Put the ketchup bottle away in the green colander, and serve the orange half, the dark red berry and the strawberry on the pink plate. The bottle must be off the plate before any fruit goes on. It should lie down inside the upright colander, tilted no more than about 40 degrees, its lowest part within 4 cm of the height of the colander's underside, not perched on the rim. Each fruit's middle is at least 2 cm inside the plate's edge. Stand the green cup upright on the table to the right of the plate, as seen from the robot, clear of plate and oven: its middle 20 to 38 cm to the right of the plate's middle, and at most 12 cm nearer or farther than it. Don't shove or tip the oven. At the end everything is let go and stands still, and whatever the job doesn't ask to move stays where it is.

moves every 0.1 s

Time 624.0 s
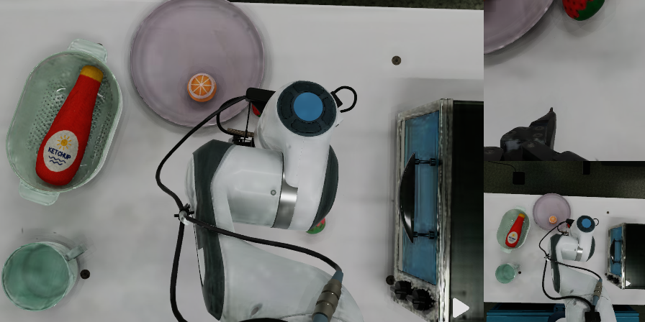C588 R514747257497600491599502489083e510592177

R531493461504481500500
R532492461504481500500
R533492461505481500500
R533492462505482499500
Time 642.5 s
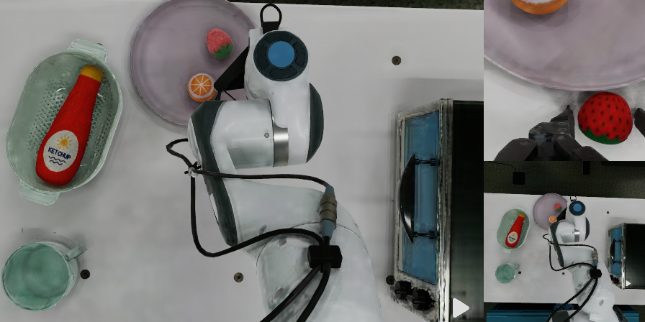C588 R513764287500600500565500576048e515615193

R500498498499500500460
R500497497499500500460
R502495495499500500465
R502496495499500500465
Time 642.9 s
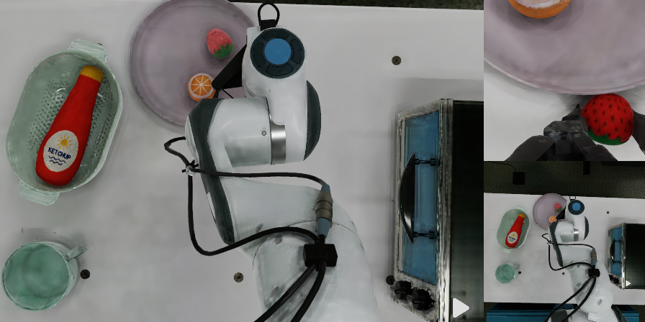C588 R512763287500600500565500576036e515615194

R501496495499500500465
R501496495
R501496495
R501496496
R501496496
R501487496
R501478496
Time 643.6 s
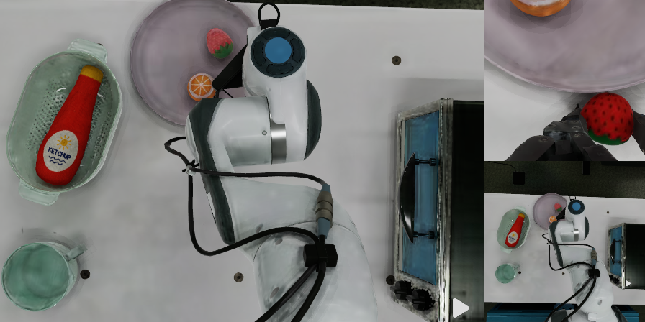C588 R513763287501600499565500576036e515615193

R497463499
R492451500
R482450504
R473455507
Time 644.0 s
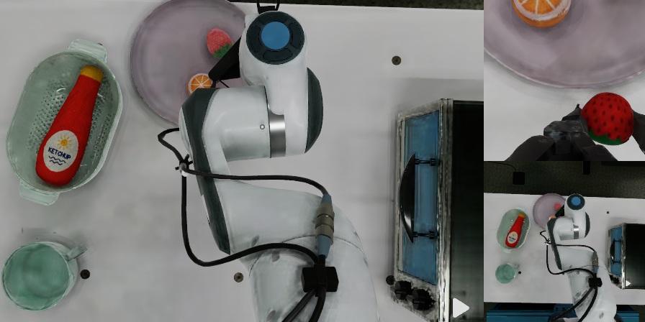C588 R512751289502600500565499576036e513610191

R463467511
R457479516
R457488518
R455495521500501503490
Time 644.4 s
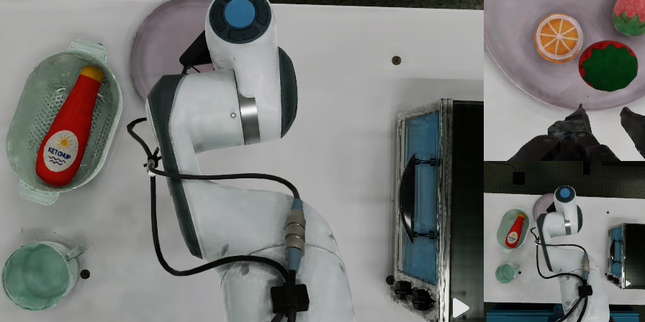C588 R502742292503600500565498576028e509608190

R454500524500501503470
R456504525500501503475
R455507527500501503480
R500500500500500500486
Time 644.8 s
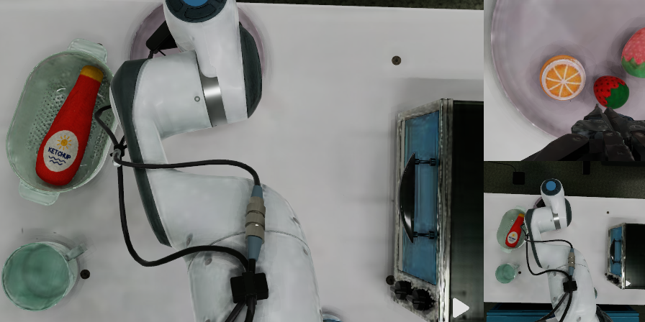C588 R490741298503600500565498576000e504611193

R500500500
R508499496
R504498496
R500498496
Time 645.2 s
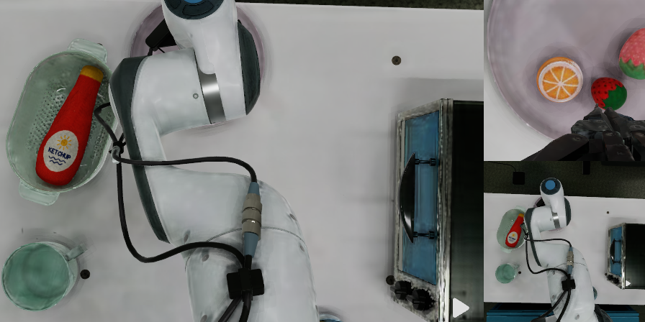C588 R491742298504600500565498576000e504612193

R500498496
R500498496
R501499499500506501540
R503500501500513501540
R504501502500520501540
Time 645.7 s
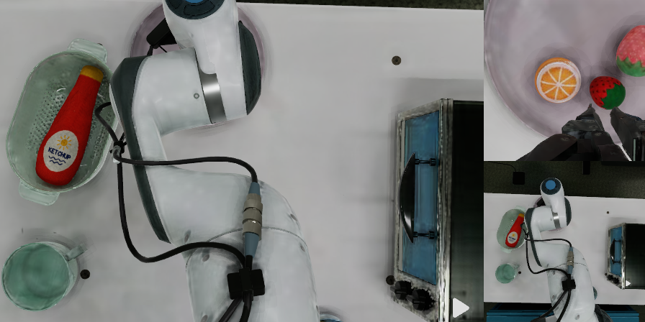C588 R492742298504600500570497571018e504612193

R503501503500524502540
R500502503500527503538
R496502504500528504526
R494503504500529504514
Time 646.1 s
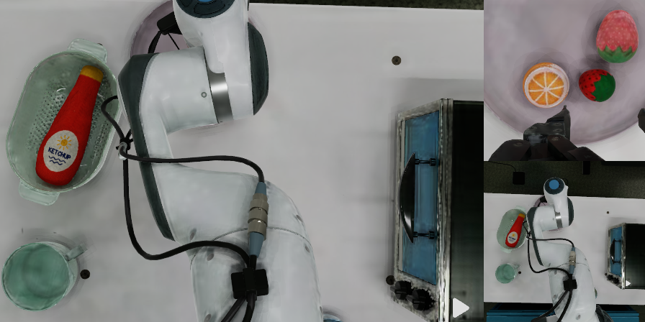C588 R495742298504600500586496551061e504612193

R493504505500529504500
R492504505501529503500
R492505506501528503500
R492506506501528504500
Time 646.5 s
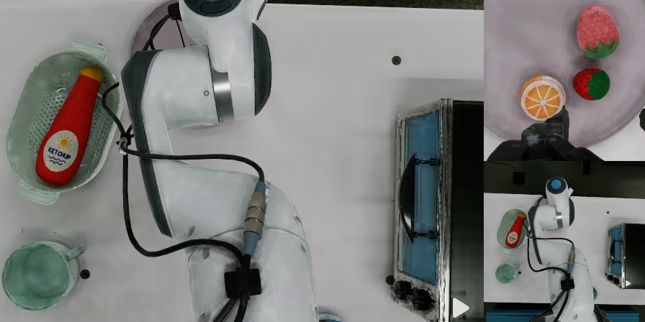C588 R495742298504600499597496525062e503613193

R492506508501528504500
R493506509502529504500
R493506510502529504500
R492507510502529504500
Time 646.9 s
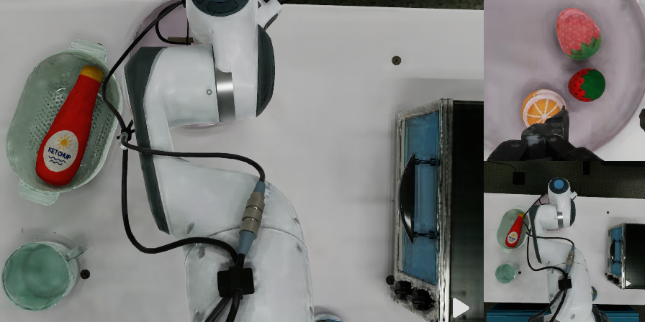C588 R496742298503600498600497497062e502613193

R492508510502529504500
R493510511502526503500
R494512512502524503500
R493512512502518503500
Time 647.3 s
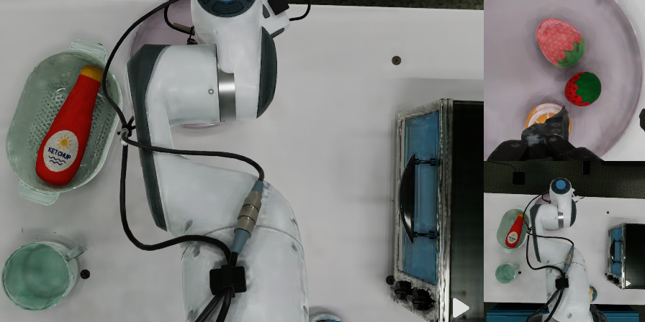C588 R496743298502600498596497473062e502613194

R492511512502512503500
R492509512502507503500
R492507512502504503500
R492506511502503503500
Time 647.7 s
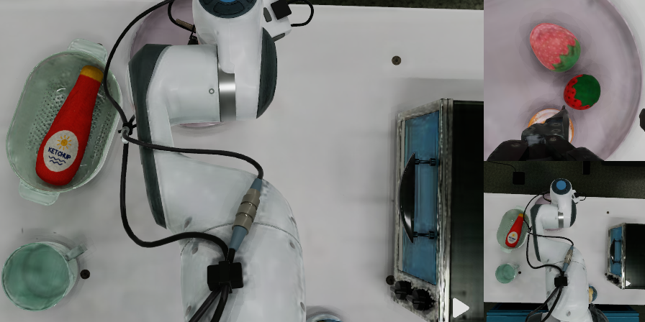C588 R496744299502600498594498466062e501614194

R492506511502502503500
R493506509502501503500
R495505506
R498503504
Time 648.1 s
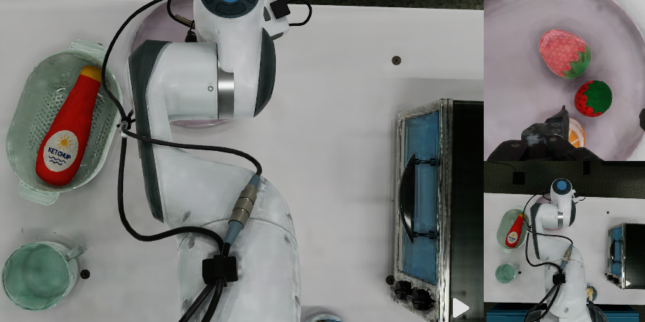C588 R494746301499600500593500464062e500616195

hold
R501498500
R500497499
R500498498
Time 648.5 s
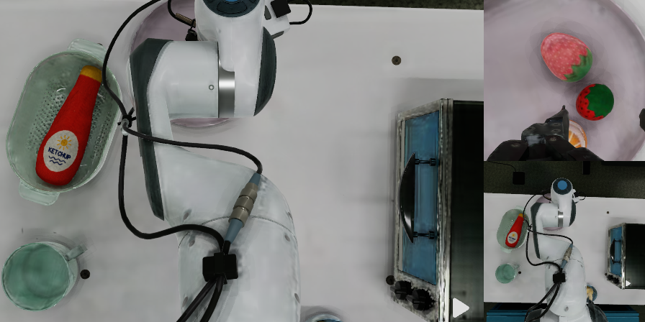C588 R494746302499600500593501464062e500616195

R500498497
R500499497
R500499497
R500499497
R500499497
R500499497
R500499497
R500499497
R500499497
R500499497
R500499497
R500499497
R500499497
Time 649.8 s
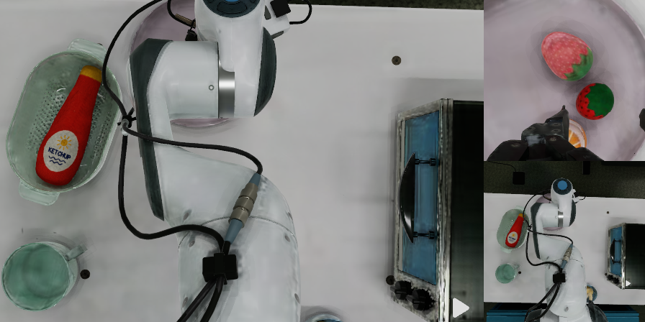C588 R494746302499600500594501465062e500616195

R500499498
hold
hold
hold
